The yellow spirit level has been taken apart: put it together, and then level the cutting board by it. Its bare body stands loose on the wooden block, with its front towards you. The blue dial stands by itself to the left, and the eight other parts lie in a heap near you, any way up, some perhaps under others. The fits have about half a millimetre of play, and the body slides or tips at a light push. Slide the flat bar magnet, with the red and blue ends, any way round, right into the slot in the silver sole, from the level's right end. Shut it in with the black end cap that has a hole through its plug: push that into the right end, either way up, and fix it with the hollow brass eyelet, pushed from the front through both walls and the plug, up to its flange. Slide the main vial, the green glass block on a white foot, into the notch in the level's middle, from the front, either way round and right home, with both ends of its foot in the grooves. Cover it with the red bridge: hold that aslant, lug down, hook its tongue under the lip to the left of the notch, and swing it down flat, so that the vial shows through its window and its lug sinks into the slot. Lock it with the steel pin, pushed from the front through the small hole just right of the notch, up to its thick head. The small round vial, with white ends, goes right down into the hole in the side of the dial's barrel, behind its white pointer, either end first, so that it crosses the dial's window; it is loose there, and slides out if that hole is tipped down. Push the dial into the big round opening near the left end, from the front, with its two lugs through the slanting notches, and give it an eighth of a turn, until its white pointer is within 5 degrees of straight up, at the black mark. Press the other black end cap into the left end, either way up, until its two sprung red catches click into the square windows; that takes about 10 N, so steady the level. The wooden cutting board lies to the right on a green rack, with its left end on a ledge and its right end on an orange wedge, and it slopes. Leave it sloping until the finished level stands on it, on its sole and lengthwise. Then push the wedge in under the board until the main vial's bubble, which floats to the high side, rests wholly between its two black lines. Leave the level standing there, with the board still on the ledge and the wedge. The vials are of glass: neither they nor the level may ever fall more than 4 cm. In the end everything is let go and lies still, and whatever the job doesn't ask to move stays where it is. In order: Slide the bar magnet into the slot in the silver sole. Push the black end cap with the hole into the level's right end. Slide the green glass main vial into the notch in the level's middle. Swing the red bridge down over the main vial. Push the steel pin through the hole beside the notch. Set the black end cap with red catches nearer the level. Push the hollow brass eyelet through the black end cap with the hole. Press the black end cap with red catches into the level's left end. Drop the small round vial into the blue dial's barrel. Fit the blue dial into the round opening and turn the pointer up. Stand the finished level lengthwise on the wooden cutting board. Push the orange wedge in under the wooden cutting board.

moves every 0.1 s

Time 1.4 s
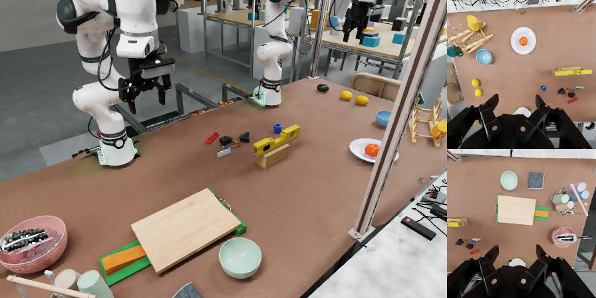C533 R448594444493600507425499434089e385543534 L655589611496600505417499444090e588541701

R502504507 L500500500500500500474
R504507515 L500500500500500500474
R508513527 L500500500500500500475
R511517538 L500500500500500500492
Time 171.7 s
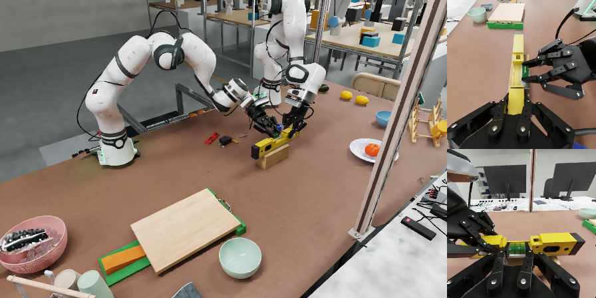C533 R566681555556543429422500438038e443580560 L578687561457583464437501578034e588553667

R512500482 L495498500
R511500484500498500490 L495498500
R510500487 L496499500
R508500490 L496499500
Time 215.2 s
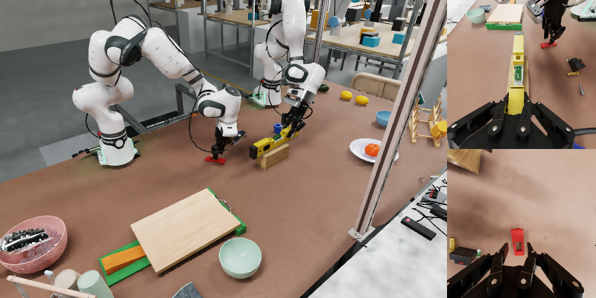C533 R494704545480597512452501413049e419560521 L577686561456583465439501579034e588553667

R503516498498498498500
R503514498498498498500
R504511497497499498500
R504511497497499498500
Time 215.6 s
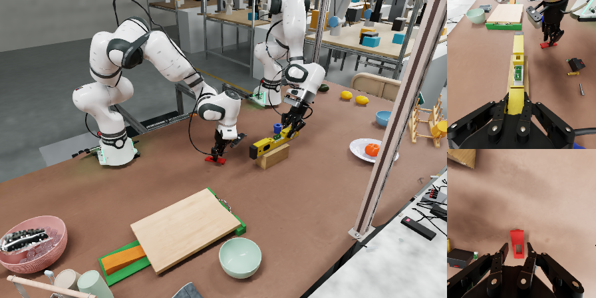C533 R494707545480597512452501412049e420562520 L577686561456583465439501579034e588553667

R504511497497499498500
R504510497498499498500
R504509497498499498500
R504507496498499497500
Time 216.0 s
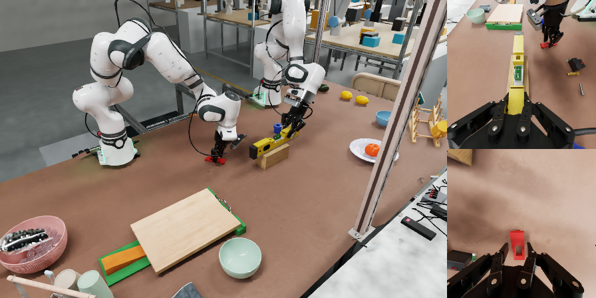C533 R494709545480597512452501412049e421563520 L577686561456583465439501579034e588553667

R504506496498499497500
R504505496498499498500
R503504496498499498500
R503504496498499498500
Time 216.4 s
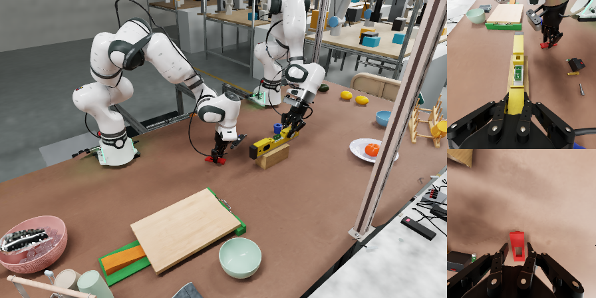C533 R494709545481597512452501412049e421563520 L577686561456583465439501579034e588553667

R503504497498499498500
R501503498
hold
hold
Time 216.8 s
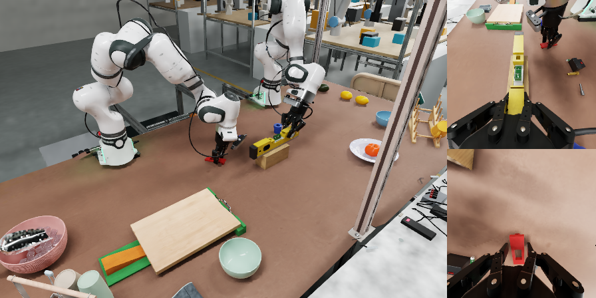C533 R495710545482598510453500412049e422563520 L577686561456583465439501579034e588553667

hold
hold
hold
R499499499500500500460
R499499499500500500460
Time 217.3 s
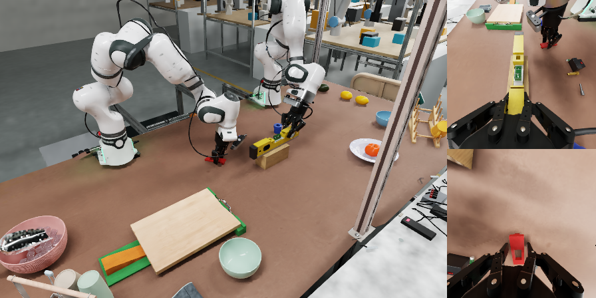C533 R495710545482598510453500412040e422563520 L577686561456583465439501579034e588553667

R500499499500500500460
R500499499500500500468
R500499499500500500468
R500499499500500500468
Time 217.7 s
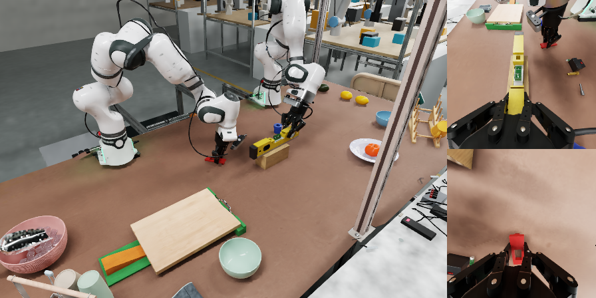C533 R495710544482598510453500412032e422563520 L577686561456583465439501579034e588553667

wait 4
R500497500
R500495500
R500487500
R500479501
R499469501
R497461501
R495462502
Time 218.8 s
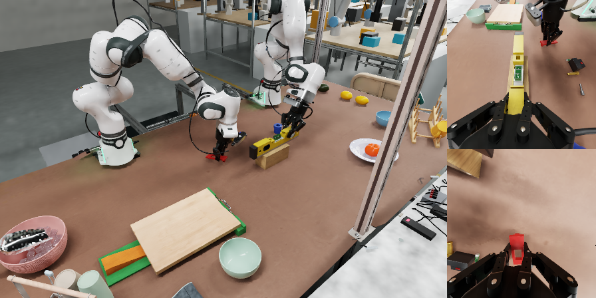C533 R496704544484598509452500412032e419561521 L577686561456583465439501579034e588553667

R494467502
R493477503
R492486504
R492491505502498502490
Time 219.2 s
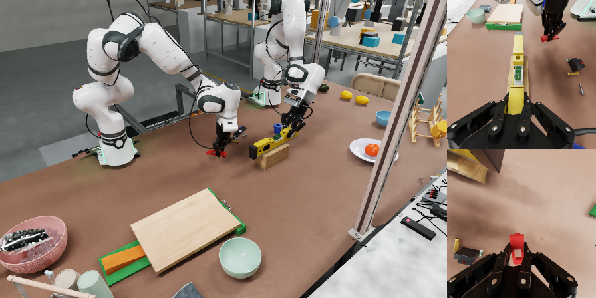C533 R496699543484598508452499412032e416557524 L577686561456583465439501579034e588553667

R493494506503498502490
R495494504
R497495502
R499496501
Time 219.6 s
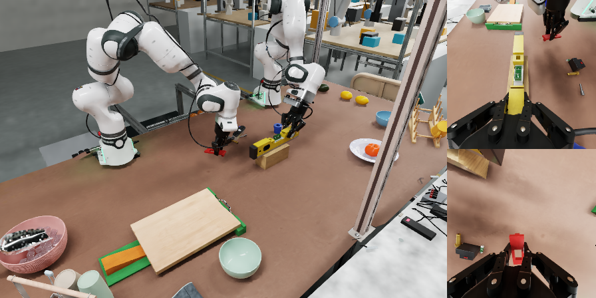C533 R495698544482598510453501412032e415557524 L577686561456583465439501579034e588553667

R499498500
R500499500
hold
hold
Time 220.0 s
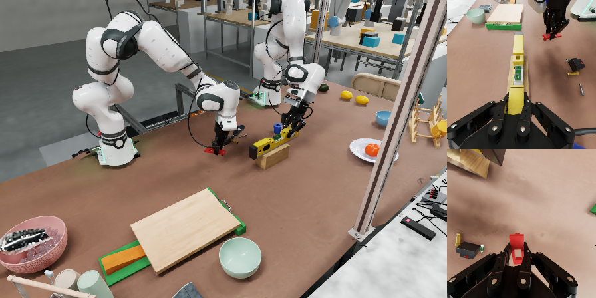C533 R494697544482598510453500412032e415556525 L577686561456583465439501579034e588553667

hold
R504496500499503500490
R508492501499506500490
R517482500497513500490
R525473500496520499490
R533464501495525499490
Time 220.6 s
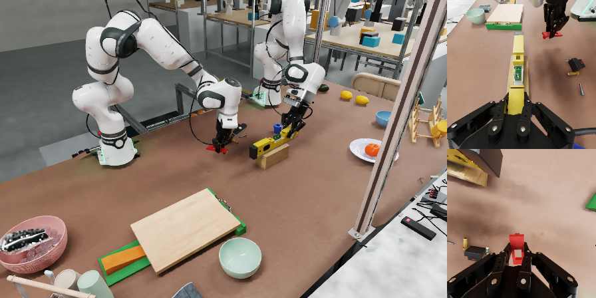C533 R497694544483598511446500416032e414555525 L577686561456583465439501579034e588553667

R537460502494527499490
R538460503494528500490
R539462503494528500490
R539468502495529500490
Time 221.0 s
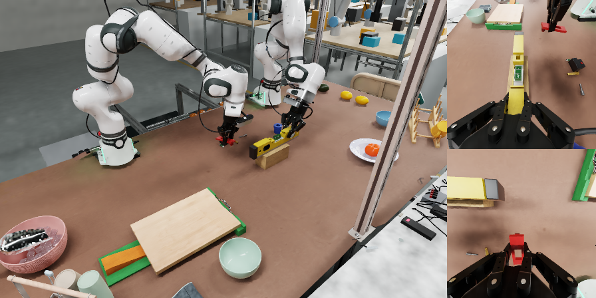C533 R508680545487599509424496435032e413553529 L577686561456583465439501579034e588553667

R539473500496529499490
R539478499496530499490
R539481498496530500490
R539483499497530500490
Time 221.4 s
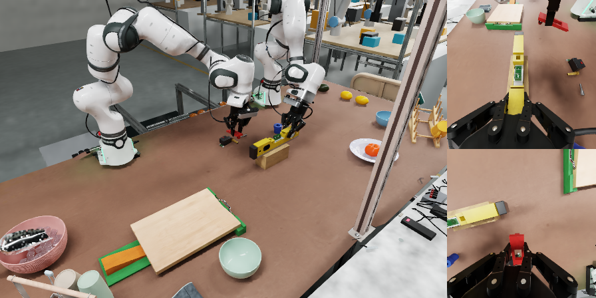C533 R517672545492599508409496459032e414554531 L577686561456583465439501579034e588553667

R541485500498530500490
R542490500498530500490
R543495500499530500490
R544500500500530500490
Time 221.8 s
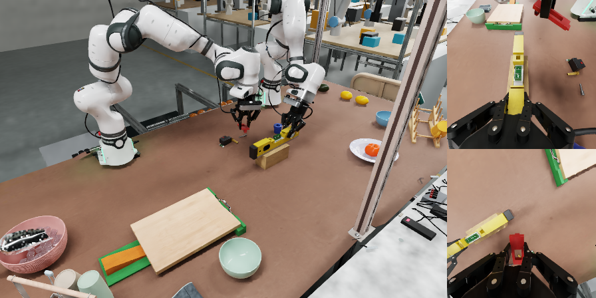C533 R527664545496600507401497487032e416555533 L577686561456583465439501579034e588553667

R545503499500530501490
R545505498500531501490
R546506498499531501490
R546510497499530501490
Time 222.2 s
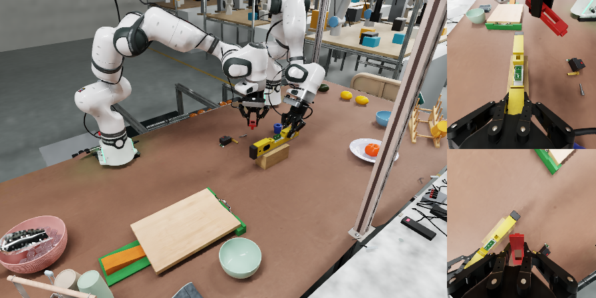C533 R537661546499600508401498516032e422558533 L577686561456583465439501579034e588553667

R546513496498530501490
R546519495498530500490
R546523494498530500490
R545526493497529500490
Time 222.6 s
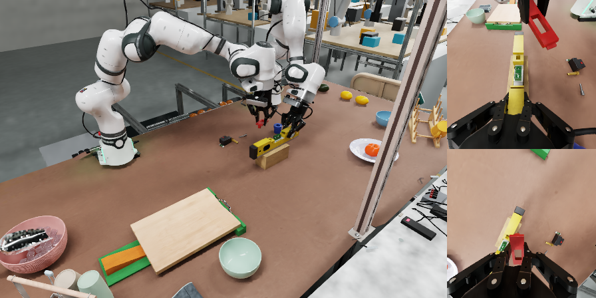C533 R546661546503599510410498543032e428563533 L577686561456583465439501579034e588553667

R545527492497528500490
R536525492497521501490
R532528493496517501490
R527529493496514501490e526528508
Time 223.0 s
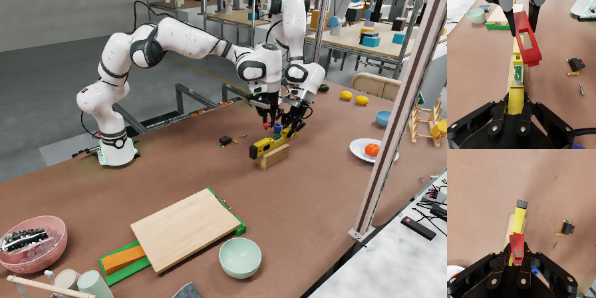C533 R554663547505599510420498560032e433568534 L577686561456583465439501579034e588553667

R522529492496511501490
R518529494496508501490
R515528496497506501490
R514528497497505501490
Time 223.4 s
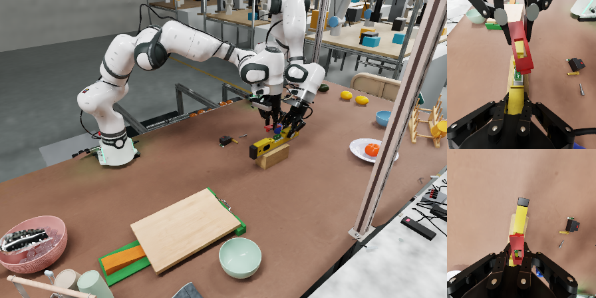C533 R557666546505600508423498563032e436571535 L577686561456583465439501579034e588553667

R514529496497505501490
R513527496497504500490
R513528496497504500490
R513528496497504500490
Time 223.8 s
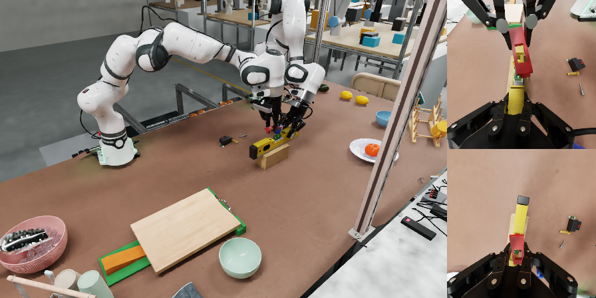C533 R557668547504600509423498564032e437572535 L577686561456583465439501579034e588553667

R513526495497504500490
R512524495497503500490
R512522495496503500490
R512520495496503500490
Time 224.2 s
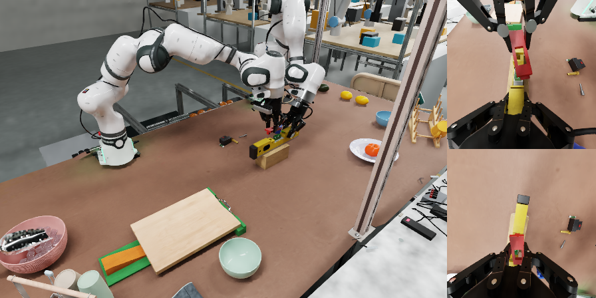C533 R558669547504599509423498564032e438573535 L577686561456583465439501579034e588553667

R511520494496503500490
R511520494496503500490
R510520494497503500490
R508516496498502500490
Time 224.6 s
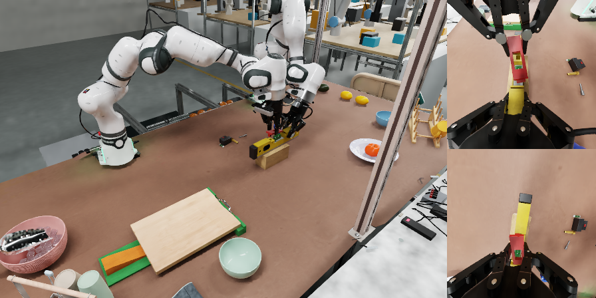C533 R560673546504600507425499566032e439575536 L577686561456583465439501579034e588553667

R505509498
R502502498
R499496499
R497496499
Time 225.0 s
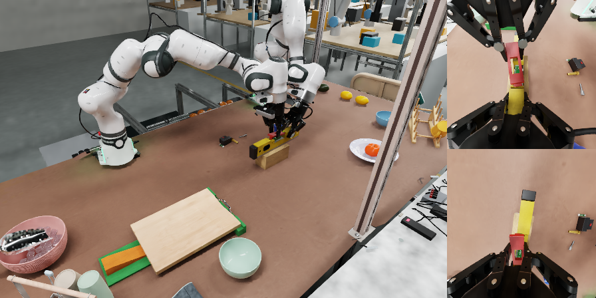C533 R562675545505600506425500566032e441578536 L577686561456583465439501579034e588553667

R496497500
R495497500
R495497500
R495498500
R495498500
R495498500
R495499500
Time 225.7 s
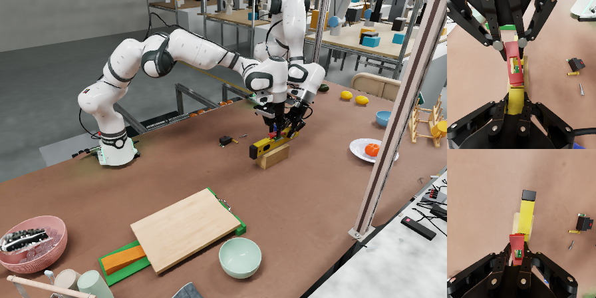C533 R562675545505600506425500566032e441578536 L577686561456583465439501579034e588553667

R495499500
R496500500
R497500500
hold
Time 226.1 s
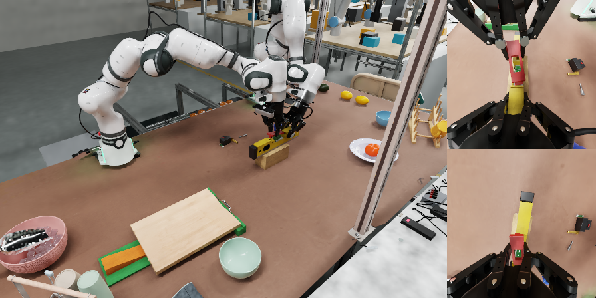C533 R560674546505600506425500566032e440577536 L577686561456583465439501579034e588553667

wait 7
R501501501
R502502502
R503504502501500499490
R504506503501499498490
R505507504
R507507505
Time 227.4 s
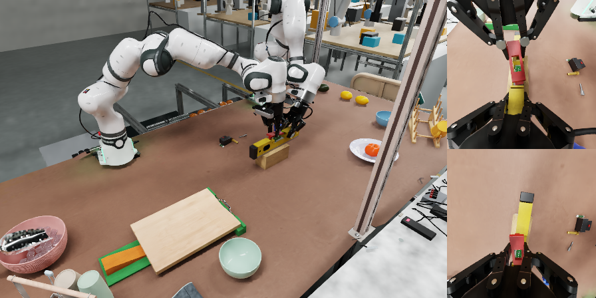C533 R560675545504600506425500566032e440577536 L577686561456583465439501579034e588553667

R509506506
R511505507
R511505507
R512505506
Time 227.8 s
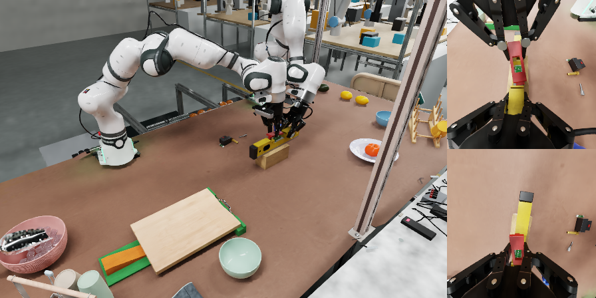C533 R560675546504600506425500566032e440577536 L577686561456583465439501579034e588553667

R512505505
R513505503
R515505501
R516504499
R517504497
R518505496
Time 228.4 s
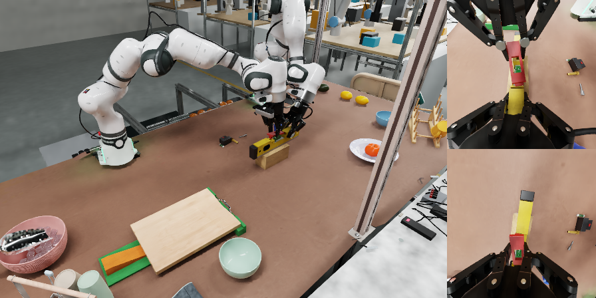C533 R561675546505600506425500566032e440577536 L577686561456583465439501579034e588553667

R516506497
R514506498501501499490
R511507500501502499490
R509506501501504499490
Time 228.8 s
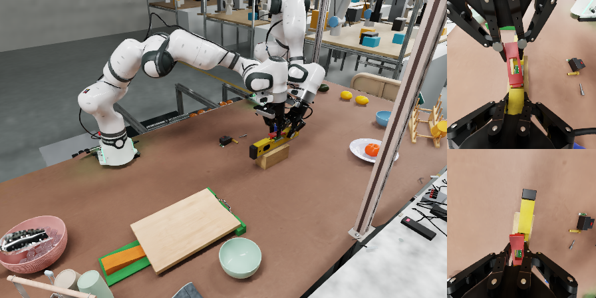C533 R562675546506600506426500567032e441578536 L577686561456583465439501579034e588553667

R508505502501504499490
R508505502500503499490
R508505502
R508505502
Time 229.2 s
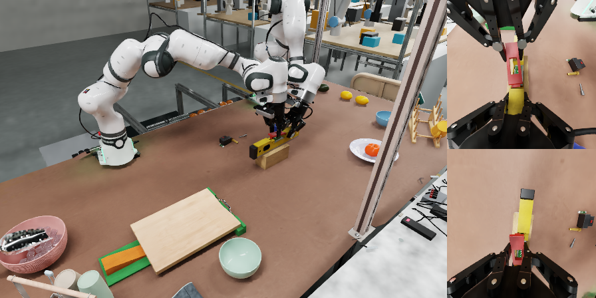C533 R562675546506600506428500569032e441578536 L577686561456583465439501579034e588553667

R508505502
R508505502
R508505502
R508505501
R507503500
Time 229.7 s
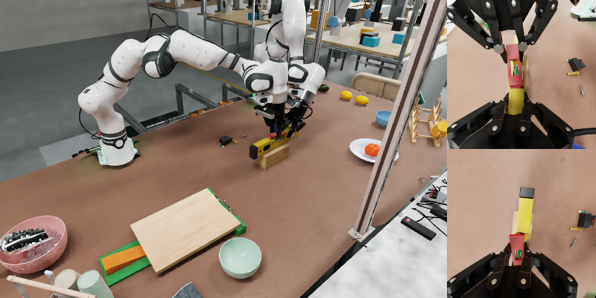C533 R562676546506600506428500569032e441579536 L577687561457583465438501579034e588553667

R506502500
R505501500
R504501500 L497500500
R503501500 L497499500
